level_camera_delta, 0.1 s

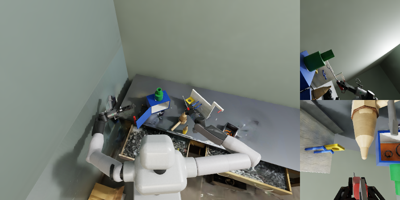R 291 1114 655, -11 59 80, -99 4 -16, 18. L -158 1074 667, 94 -22 27, -9 -91 -42, 48. Camera 1340, -2 83 56, 100 2 0

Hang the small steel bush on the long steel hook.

R500505502500503501482 L500500500500500500499
